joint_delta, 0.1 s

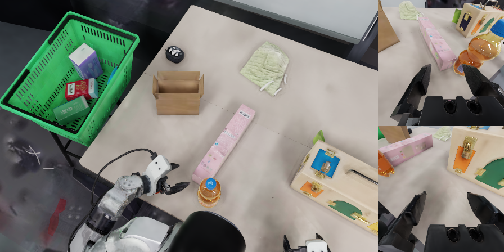R joints 31 -37 -21 -39 27 33 38, 216 -191 75, 74 46 -49, 54 -84 3, 79. L joints 36 40 31 -45 -47 43 -32, 204 171 98, 72 -53 -45, -50 -84 18, 59. Camera -68 -10 1060, 39 22 -89, 50 -87 0

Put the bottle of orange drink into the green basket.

L466617630428341622517499
